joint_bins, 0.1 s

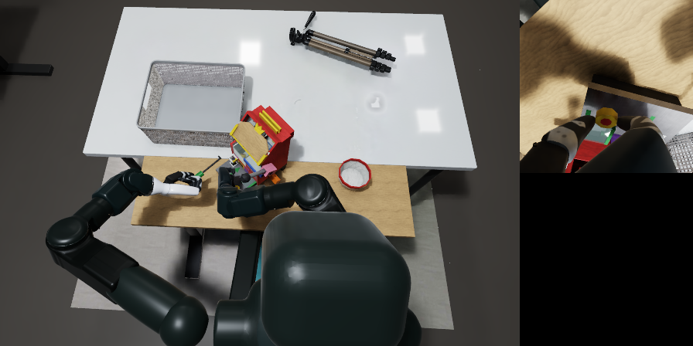R joints -92 10 95 22 -35 17 62, 410 153 81, 24 -24 -94, 55 83 -7, 21, tips -30 61 214, -22 99 207, -28 67 143, -46 80 131, -69 90 130. L joints -57 70 -78 10 138 12 58, 437 293 98, 65 -34 -68, -67 -69 -29, 17, tips 8 74 218, 2 113 213, 16 73 152, 34 84 140, 58 94 142. Camera 22 49 1137, 39 3 -92, 3 -100 -1

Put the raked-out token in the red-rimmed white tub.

128 121 129 108 126 132 128 0 128 128 128 128 128 128 128 128 128 128 128 128 128 128 128 128 128 128 128 128 128 128 0 128 128 128 128 128 128 128 128 128 128 128 128 128 128 128
